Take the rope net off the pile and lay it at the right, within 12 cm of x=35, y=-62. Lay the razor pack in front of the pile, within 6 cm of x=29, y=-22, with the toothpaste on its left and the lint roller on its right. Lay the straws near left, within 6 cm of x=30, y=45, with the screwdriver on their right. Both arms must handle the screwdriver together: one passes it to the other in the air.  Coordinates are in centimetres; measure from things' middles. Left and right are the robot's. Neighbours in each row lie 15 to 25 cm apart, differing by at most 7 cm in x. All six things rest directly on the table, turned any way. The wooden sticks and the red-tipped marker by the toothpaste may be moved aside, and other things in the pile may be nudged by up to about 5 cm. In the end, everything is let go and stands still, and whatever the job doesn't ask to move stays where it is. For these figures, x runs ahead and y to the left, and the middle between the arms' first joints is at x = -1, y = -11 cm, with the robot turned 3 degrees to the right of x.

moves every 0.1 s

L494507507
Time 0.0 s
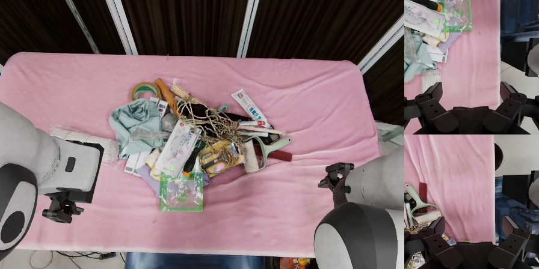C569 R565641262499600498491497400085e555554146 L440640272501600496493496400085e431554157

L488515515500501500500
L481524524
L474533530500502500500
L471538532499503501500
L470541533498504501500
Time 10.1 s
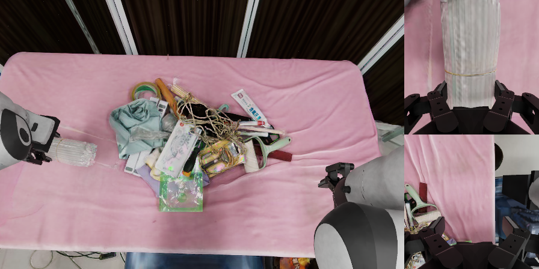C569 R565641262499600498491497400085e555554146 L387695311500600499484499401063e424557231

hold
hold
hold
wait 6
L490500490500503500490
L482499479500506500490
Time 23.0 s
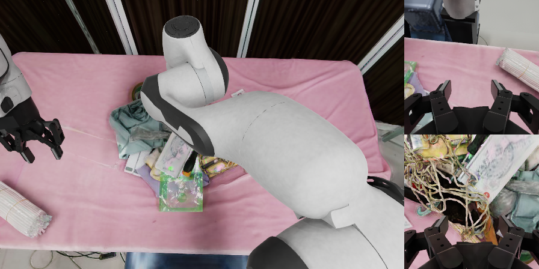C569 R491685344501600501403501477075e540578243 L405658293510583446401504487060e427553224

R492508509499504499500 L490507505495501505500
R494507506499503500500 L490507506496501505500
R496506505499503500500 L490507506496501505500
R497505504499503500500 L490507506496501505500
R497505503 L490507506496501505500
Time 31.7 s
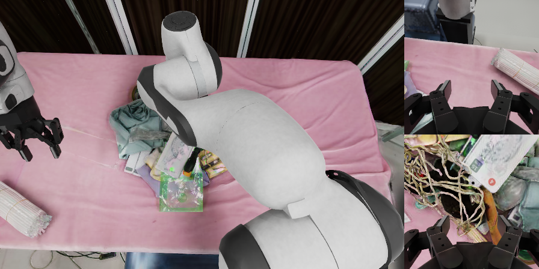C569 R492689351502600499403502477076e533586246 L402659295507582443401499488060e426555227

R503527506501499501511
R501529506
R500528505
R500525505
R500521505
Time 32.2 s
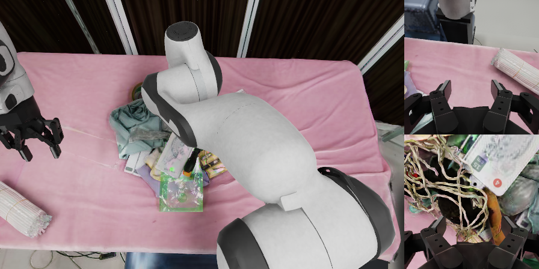C569 R492697351502600499403502477082e533589248 L402659295507582443401499488060e426555227

R500516505
R500514505
R500514505
R500516506
R500517505
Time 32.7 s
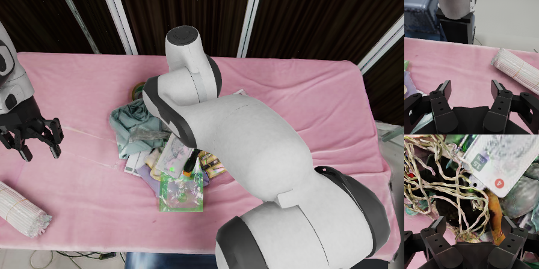C569 R492700351502600499403502477082e532590249 L402659295507582443401499488060e426555227

R500516505
R500513506
R500510506
R500508506
R500507506
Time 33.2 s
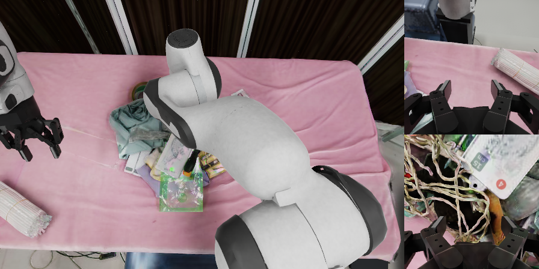C569 R492702351502600499403502477082e532591249 L402659295507582443401499488060e426555227

R500507506501499501460
R500507506501499501460
R500507506501499501460
R500507506501499501460
R500507506501499501460
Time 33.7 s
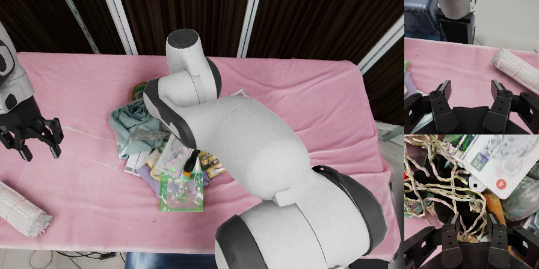C569 R492702351502600499403502477034e532591249 L402659295507582443401499488060e426555227

R500506506501499501460
R499505505501499501473
R499503504501500501487
R498503503
R499504502
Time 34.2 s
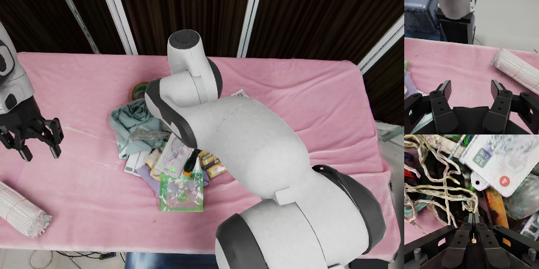C569 R493703352502600500403502476001e532592250 L402659295507582443401499488060e426555227

R498503501
R498503501
R498503501
R498503501
R498503501
R498503501
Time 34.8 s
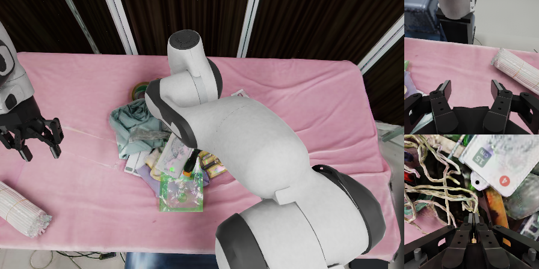C569 R492703352501600500403501476001e532592250 L402659295507582443401499488060e426555227

R499503501
R499502501
R499502501
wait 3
R500493501
R500485500
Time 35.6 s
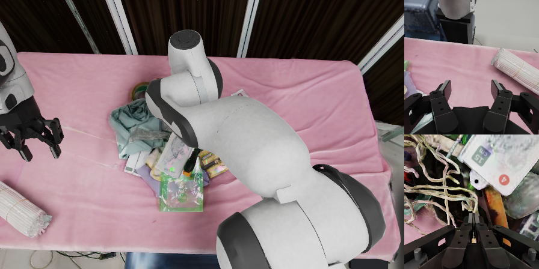C569 R492703352501600500403501476001e533592250 L402659295507582443401499488060e426555227

R503478501500499499527
R506473501500498499527
R511469500499497499540
R514467499499496499540
R513471497499497499540
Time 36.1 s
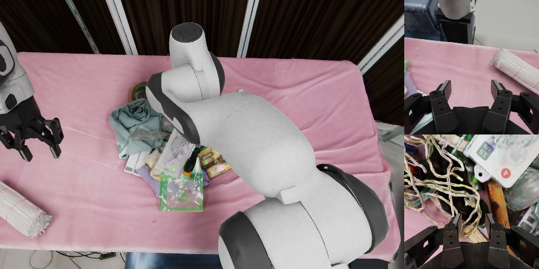C569 R493699355500600502403500474042e534592250 L402659295507582443401499488060e426555227

R510476494499498499530
R507482492498498498518
R504485490498499498506
R504486491
R504485492
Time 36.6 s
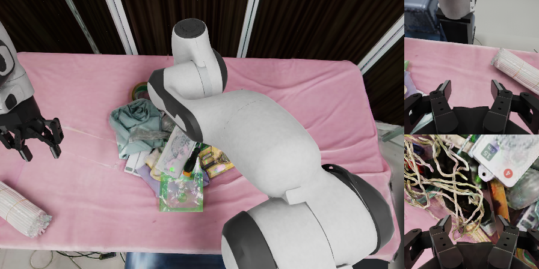C569 R494697355500600501404500473066e534591250 L402659295507582443401499488060e426555227

R505485492
R505485492
R505485492
R505485492
R505485492
R504486493
R504490494
R503495495
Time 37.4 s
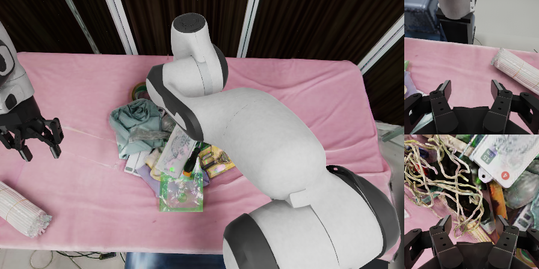C569 R494693355500600500404501473066e535589249 L402659295507582443401499488060e426555227

R503500495
R503503495
R503503495
R503502495
R502501496
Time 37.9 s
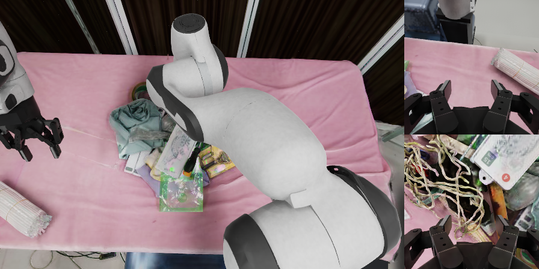C569 R495694354501600500404501473066e535589249 L402659295507582443401499488060e426555227

R501500497
R501499499
hold
hold
hold
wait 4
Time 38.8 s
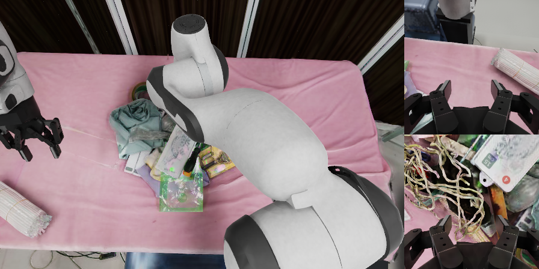C569 R495693353501600500404501472066e535588248 L402659295507582443401499488060e426555227

hold
hold
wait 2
R500502502
R501505503
R501506503
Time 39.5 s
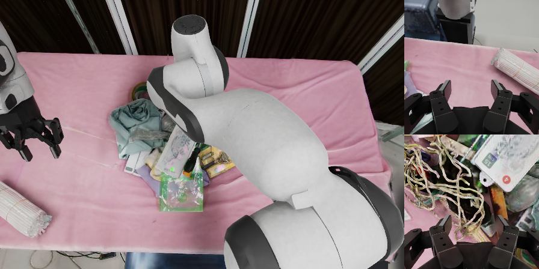C569 R495694353501600500404501473066e535588248 L402659295507582443401499488060e426555227

R501509505500502500500
R500511506
R500512506
R499514507
R498516508
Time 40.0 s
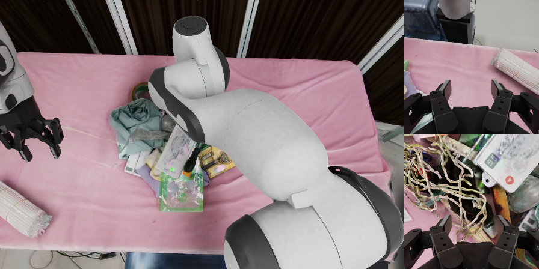C569 R496695353502600500404502473066e535588249 L402659295507582443401499488060e426555227

R498516508500503501500
R497517508
R497517509
R497516509
R496516509
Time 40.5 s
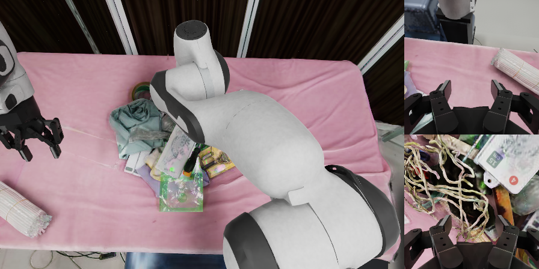C569 R497698353502600500404502473066e535590249 L402659295507582443401499488060e426555227

R496516509
R496515509
R496516509
R496517509
R496516509
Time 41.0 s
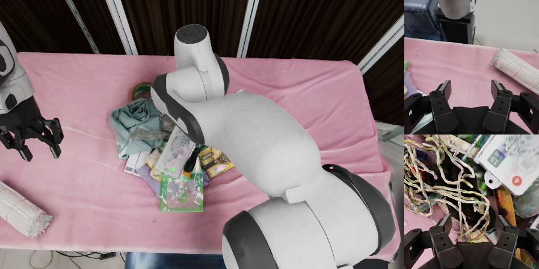C569 R497701353502600500404502473066e535591250 L402659295507582443401499488060e426555227

R496516509
R496517509
R496515509
R496516509
R496517509
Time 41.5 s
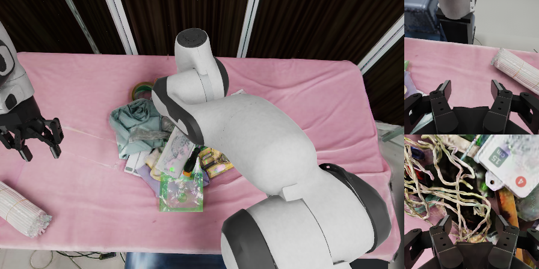C569 R497704353502600500404502473066e534592251 L402659295507582443401499488060e426555227

R496516510
R496517510
R496517510
R496516510
R496513510
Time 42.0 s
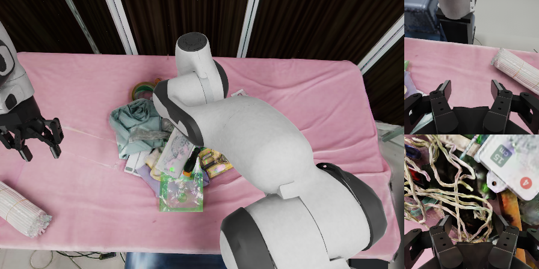C569 R497707353502600500404502473066e534594251 L402659295507582443401499488060e426555227

R496510511
R496508511501502501460
R496508511501502501460
R496508510500502501460
R500500500500500500460
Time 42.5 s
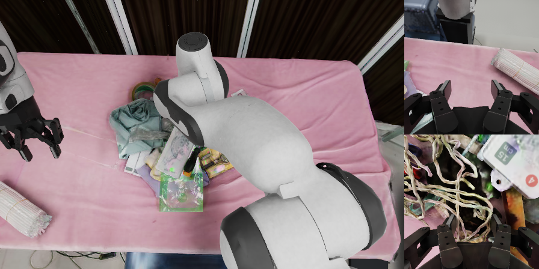C569 R497707354502600501404502473050e534594251 L402659295507582443401499488060e426555227

R500500500500500500460
R500500500500500500460
R500501500500500500460
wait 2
R500494500
R500487500
R500478500
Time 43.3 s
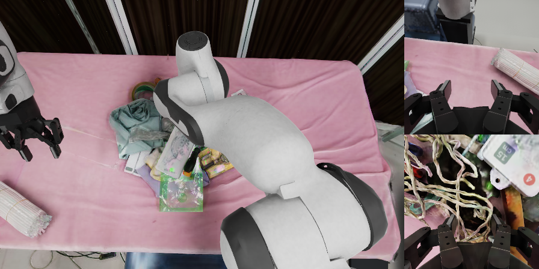C569 R497705354502600501404502473050e534593251 L402659295507582443401499488060e426555227

R500471499
R501463497
R501459496
R501458495
R501460495
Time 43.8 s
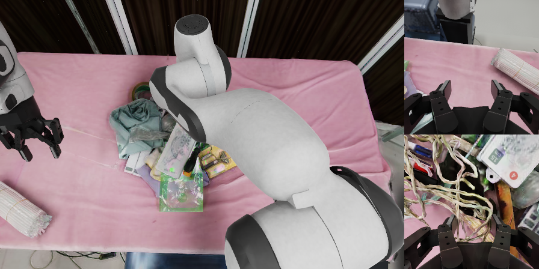C569 R497692355502600502404502473050e535588248 L402660295507582443401499488060e426555227

R501473495
R500486495
R500496495
R500502495
R499502497
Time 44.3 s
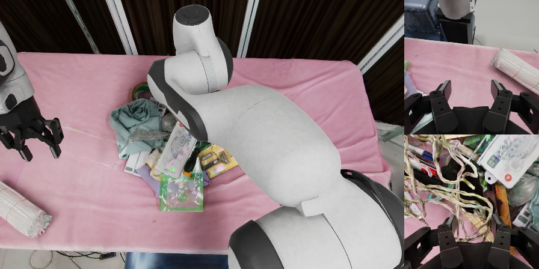C569 R498687354502600502404502473050e536585246 L402660295507582443401499488060e426555227

R499500498
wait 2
R498499500
R498499500
R498499500
R498499500
R498499500
R498499500
R498498501
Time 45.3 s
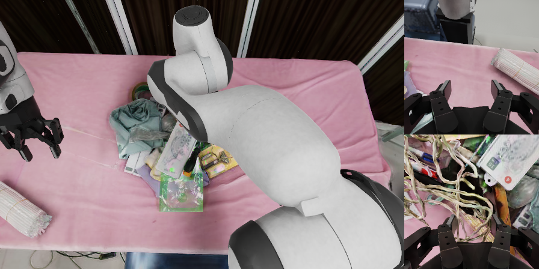C569 R498687353502600501404502473050e536585246 L402660295507582443401499488060e426555227

R499498501
R499498502
R499498502
R499498502
R499498502
R499498502
R499498502
R499499502
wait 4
R511501495500501501490
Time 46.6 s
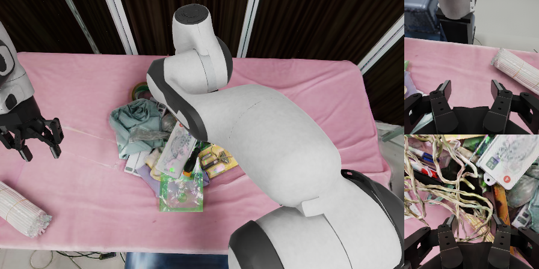C569 R497686354502600501404502473050e536584246 L402660295507582443401499488060e426555227

R522501489500502500490
R535500482500503500490
R543499476500504501490
R547497471501504501490
R548495468501503501490
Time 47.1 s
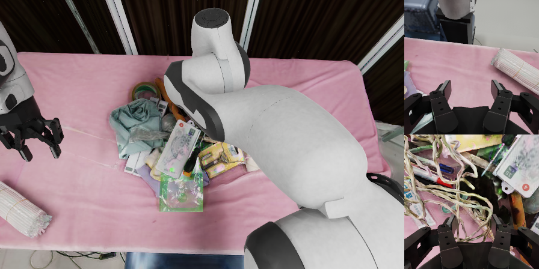C569 R510687351502600500402502478050e541579244 L402660295507582443401499488060e426555227

R547495465501503501490
R547495464501503501490
R533496471
R533497472501502501490
R534497472501502502490
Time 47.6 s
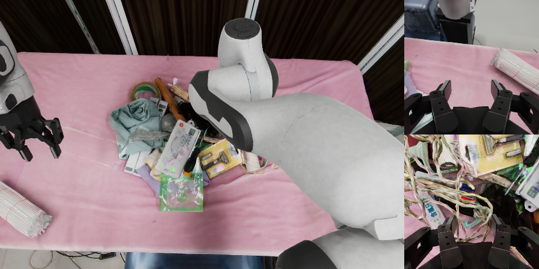C569 R524686343503600499402503482050e547571238 L402660295507582443401499488060e426555227

R540498471501503502490
R532498476501502502490
R535498475501502502490
R535498474502503502490
R540499471502503502490
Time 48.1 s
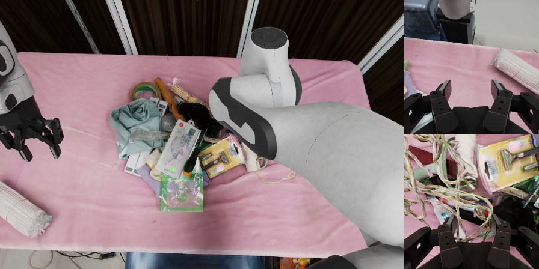C569 R537686337503600499401503486050e551566234 L402660295507582443401499488060e426555227

R531499475502502502490
R533498474501502502490
R534498474502503502490
R539499472502504502490
R530499476502503501490
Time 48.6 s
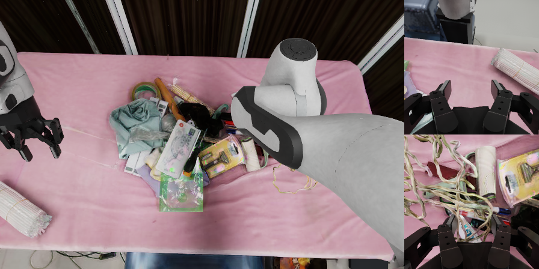C569 R549686331503600499401503490050e554563230 L402660295507582443401499488060e426555227

R532500475502503501490
R533500474502503502490
R538501472502503502490
R531500476502502502490
R533500476502502502490
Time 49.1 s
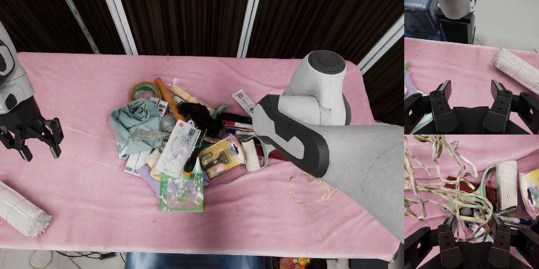C569 R563688324503600498400503494050e558560226 L402659295507582443401499488060e426555227

R533501475502503502490
R537502473502503501490
R529501477502502501490
R531502476503503501490
R532502476503503502490
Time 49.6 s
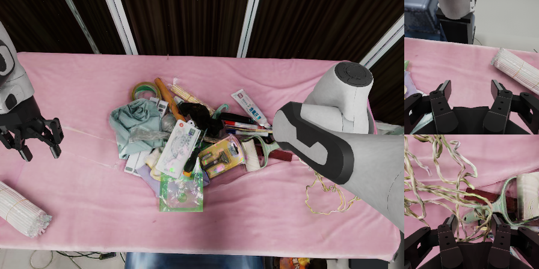C569 R576689317503600498400503498050e561558223 L402659295507582443401499488060e426555227

R537503473503503502490
R529502477502502502490
R531502476502503501490
R531503476502503501490
R536504474503504501490
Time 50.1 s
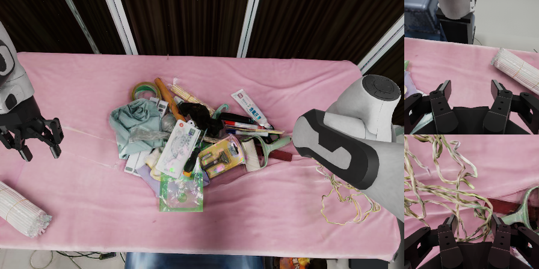C569 R588691311502600497400502502050e564557221 L402659295507582443401499488060e426555227

R527502478503503501490
R530502477503503501490
R531503476503503501490
R536504474503503501490
R527502478503502501490
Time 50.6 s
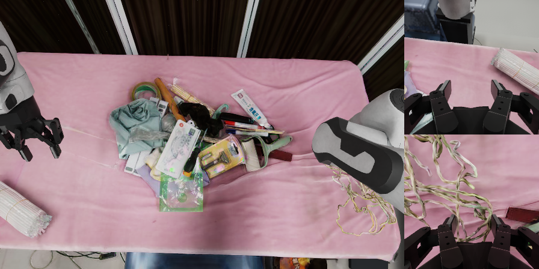C569 R601694305502600498400502506050e568557221 L402660295507582443401499488060e426555227

R525510480503502501490
R519516483503502501490
R518520484502502501490
R514519487
R510522492
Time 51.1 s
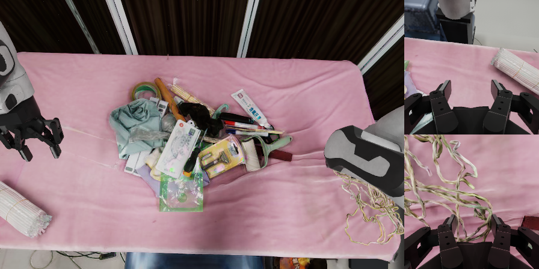C569 R608697299501600498400501509050e570558221 L402659295507582443401499488060e426555227

R506523496
R503524498
R502523499
R502519499
R502516500
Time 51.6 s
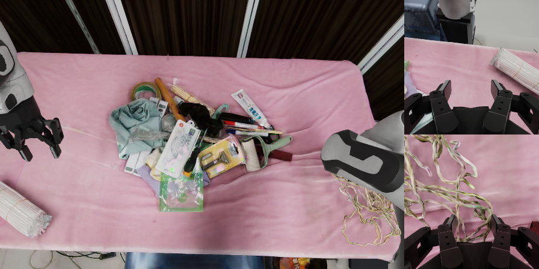C569 R609703299501600498400501509050e571560224 L402659295507582443401499488060e426555227

R502515500
R502515501
R502516501
R502515501
R503513501
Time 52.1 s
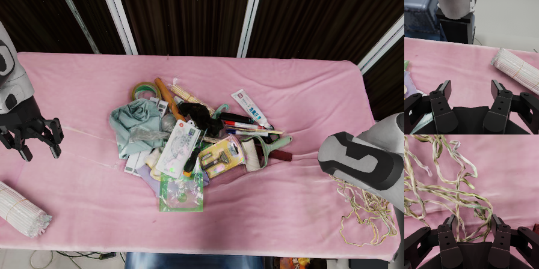C569 R609706298501600498400501509050e571561226 L402660295507582443401499488060e426555227

R503510501
R504508501502500500526
R504506501502500500526
R504506501502500500526
R503506501502500500521
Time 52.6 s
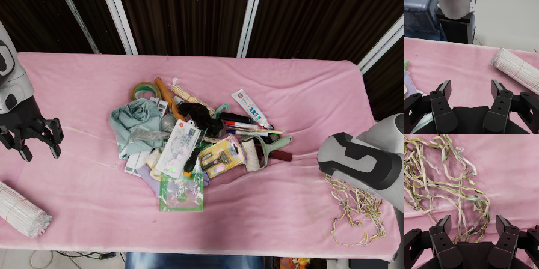C569 R609706298501600498400501509071e571561226 L402660295507582443401499488060e426555227

R503506501502500500509
R503506501
R503506501
R503506501
R503506500
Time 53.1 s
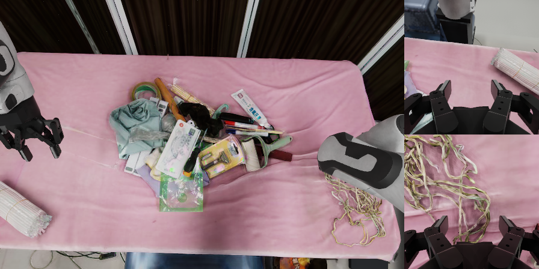C569 R609707299501600499400501509075e572562227 L402660295507582443401499488060e426555227

R502506499
R501504499
hold
hold
hold
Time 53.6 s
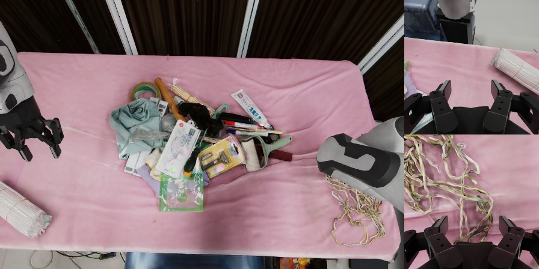C569 R610708299501600500400501509075e572562228 L402660295507582443401499488060e426555227

R499498500
R499498500
R499498500
R499498500
R499498500
R499498500
R499498500
R499498500
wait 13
R500486498
R499472498
R492459499500497500500
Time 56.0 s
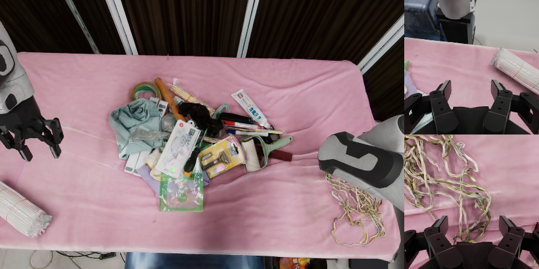C569 R609705300501600500400501509075e571561226 L402660295507582443401499488060e426555227

R485450499500493500500
R478460498499486499500
R474473495499479498500
R471488494498475498500
R468499494498473498500
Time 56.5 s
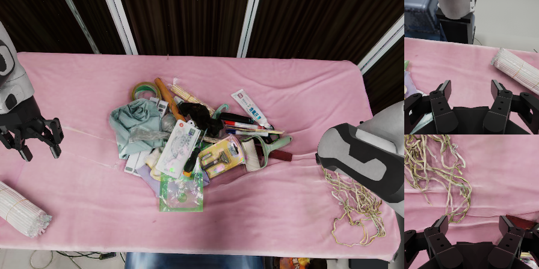C569 R599692302499600502401499489075e567555217 L402660295507582443401499488060e426555227

R467504496498473498500
R467504498499473498500
R467503499499472497500
R468502500500472497500
R467501501500472497495
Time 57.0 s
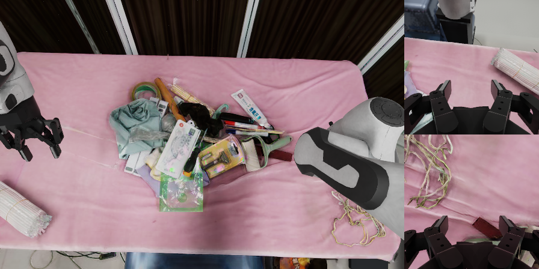C569 R584693302498600500410499456075e564554216 L402660295507582443401499488060e426555227

R467501501501472497495
R468501501501472497494
R468502502501472497500
R468502502501472497500
R468502502501473497500
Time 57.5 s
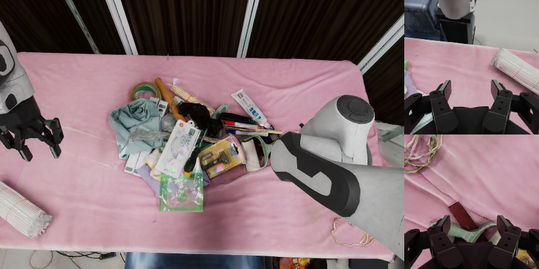C569 R570694304499600500430499428069e561554216 L402660295507582443401499488060e426555227

R468502502501473497500
R468502503501472498500
R468503503501472498500
R469503504501472498500
R469504505501472497500
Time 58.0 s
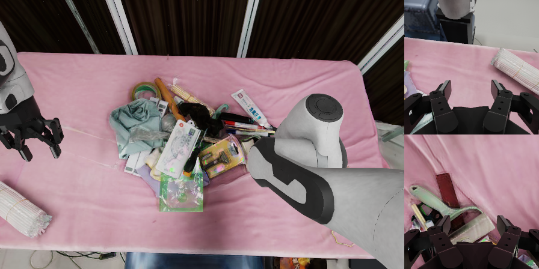C569 R555694304498600500459499409069e559554216 L402660295507582443401499488060e426555227

R469505507501472497500
R468505508501473497500
R467506510501473498500
R467507512501472498495
R467508514501472498495
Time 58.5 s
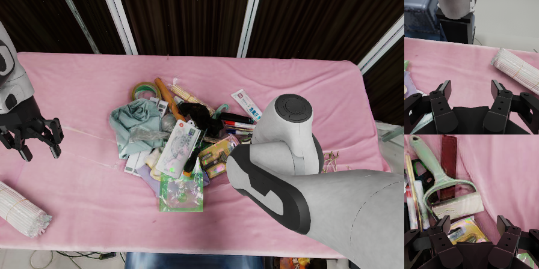C569 R541693304498600501492501400067e556554216 L402660295507582443401499488060e426555227

R466510515501472498494
R467511515500473498500
R477512514500480498500
R480513514500483498500
R483512514499484498500
